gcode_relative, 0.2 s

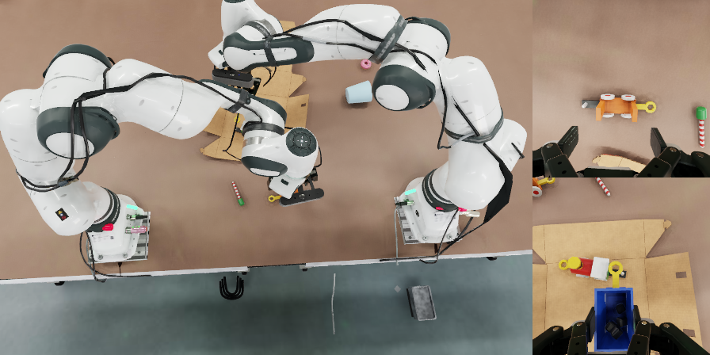R 361 85 124, -27 7 -96, 23 97 1, 47. L 44 -66 109, 0 0 -100, -14 99 0, 89. Camera -255 16 1139, 31 0 -95, -6 -100 -1

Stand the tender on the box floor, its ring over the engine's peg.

T1 G91 G1 X-2.5 Y4.0 Z-10.6 A0.0 B0.0 C1.2 S7.1
